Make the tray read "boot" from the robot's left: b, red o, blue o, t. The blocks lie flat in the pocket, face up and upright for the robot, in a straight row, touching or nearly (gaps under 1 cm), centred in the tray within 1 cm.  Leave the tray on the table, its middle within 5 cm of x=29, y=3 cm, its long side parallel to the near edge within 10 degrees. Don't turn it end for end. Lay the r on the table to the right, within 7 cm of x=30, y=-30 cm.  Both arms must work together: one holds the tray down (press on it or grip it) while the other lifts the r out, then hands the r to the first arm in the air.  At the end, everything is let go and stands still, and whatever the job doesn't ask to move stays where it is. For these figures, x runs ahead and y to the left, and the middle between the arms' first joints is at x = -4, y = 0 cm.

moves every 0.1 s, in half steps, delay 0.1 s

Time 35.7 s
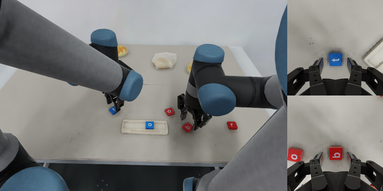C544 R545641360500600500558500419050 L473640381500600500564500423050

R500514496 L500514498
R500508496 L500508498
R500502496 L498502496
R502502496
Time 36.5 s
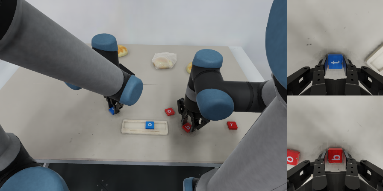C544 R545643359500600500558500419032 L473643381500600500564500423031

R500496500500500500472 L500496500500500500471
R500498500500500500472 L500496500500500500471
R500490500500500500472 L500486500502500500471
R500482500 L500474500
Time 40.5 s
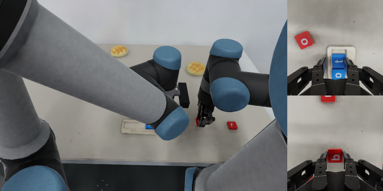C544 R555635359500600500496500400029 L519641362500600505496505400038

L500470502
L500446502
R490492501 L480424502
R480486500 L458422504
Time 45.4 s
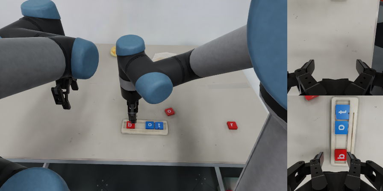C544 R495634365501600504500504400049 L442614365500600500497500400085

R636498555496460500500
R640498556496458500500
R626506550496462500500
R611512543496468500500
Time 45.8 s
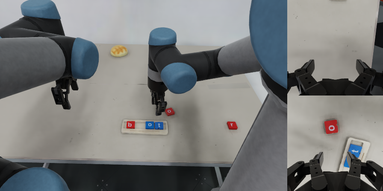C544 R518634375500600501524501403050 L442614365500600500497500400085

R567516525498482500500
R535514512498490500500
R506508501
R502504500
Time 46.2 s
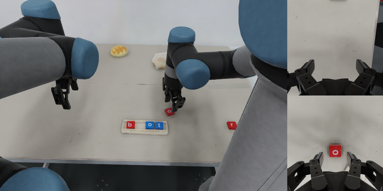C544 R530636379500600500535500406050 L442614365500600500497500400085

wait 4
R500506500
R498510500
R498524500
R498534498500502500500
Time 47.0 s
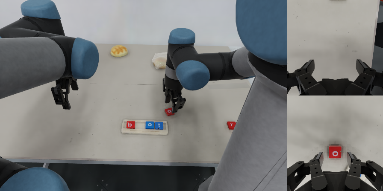C544 R530638379500600500535500406050 L442614365500600500497500400085

R500536498
R500528498
R500514500
R498506500
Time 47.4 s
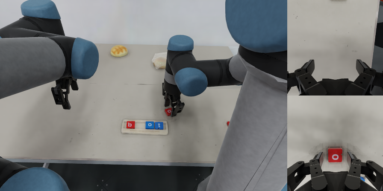C544 R530643379500600500535500406050 L442614365500600500497500400085

hold
hold
R500498500500500500460
R500498500500500500460
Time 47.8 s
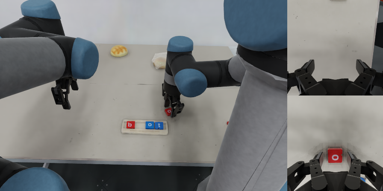C544 R530644379500600499535499406050 L442614365500600500497500400085

R500496500500500500460
R500494502502500500465
R500494502502500500472
R500496502502500500472
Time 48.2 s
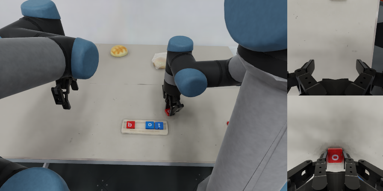C544 R530643379500600500535500406029 L442614365500600500497500400085

R500486500500500500472
R500474500
R496452498
R492442497500502500490
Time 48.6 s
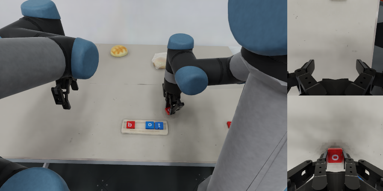C544 R530641379500600499535499406029 L442614365500600500497500400085

R460454478502514500490
R432476461502526500490
R395496436502540500490
R380500428500546500490
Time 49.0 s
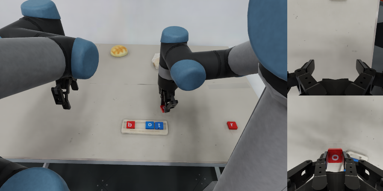C544 R522634374500600500525500403029 L442614365500600500497500400085

R380512426500544500490
R395524436500538500490
R436528460500522500490
R466526477500512500490
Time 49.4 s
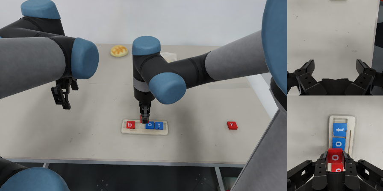C544 R502637362500600500499500400029 L442614365500600500497500400085

R491514495
R496508496
hold
hold
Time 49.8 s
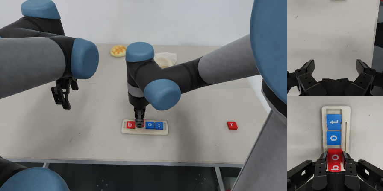C544 R499639361500600500496500400029 L442614365500600500497500400085

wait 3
R502504500
R502508500
R502512500
R502510500
R502508500
R500504500
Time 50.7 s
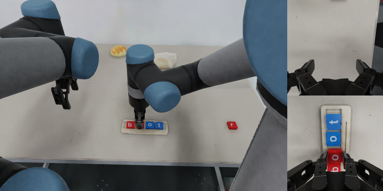C544 R500641361500600500496500400029 L442614365500600500497500400085

hold
hold
hold
R500500504502500500514
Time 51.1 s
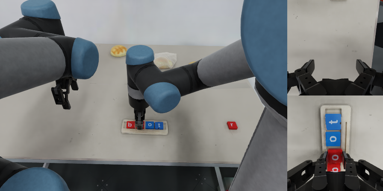C544 R499641360500600500496500400029 L442614365500600500497500400085

R501500506502500500509
R501502512506500499509
R502502516506500499500
R502502516506500499500
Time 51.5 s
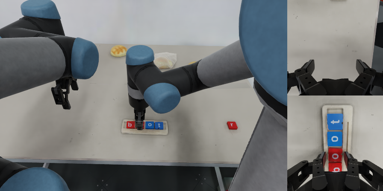C544 R500641362500600502496502400039 L442614365500600500497500400085

R501500512504500500500
R501498506
R502496504
R502472500500500500540
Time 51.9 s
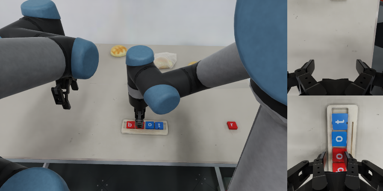C544 R500641364500600504496504400038 L442614365500600500497500400085

R502446500500500500540
R500402498498500500540
R499380494496500500534
R499376492496500500522
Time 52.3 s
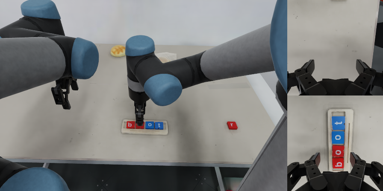C544 R500631363501600503496503400069 L442614365500600500497500400085

R499392490494500501510
R499434494
R498462496
R500490500
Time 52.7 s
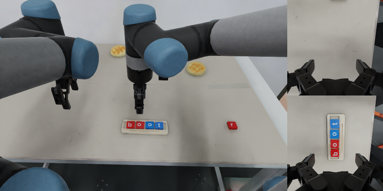C544 R500615361501600499496499400084 L442614365500600500497500400085

R500492500
R500496502
R500496500
R500496500
hold
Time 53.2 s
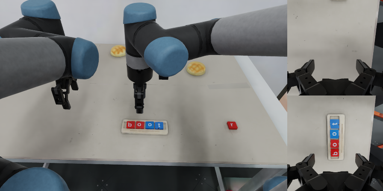C544 R500614361501600500496500400084 L442614365500600500497500400085

hold
hold
hold
hold
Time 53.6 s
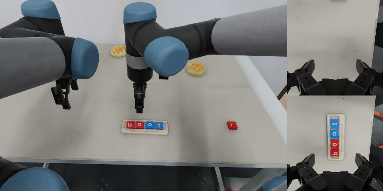C544 R500614361501600500496500400084 L442614365500600500497500400085

hold
hold
hold
hold
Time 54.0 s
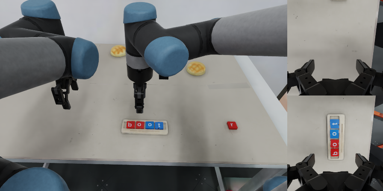C544 R500614361501600500496500400084 L442614365500600500497500400085

hold
hold
hold
hold
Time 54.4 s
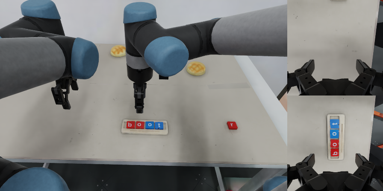C544 R500614361501600500496500400084 L442614365500600500497500400085

done
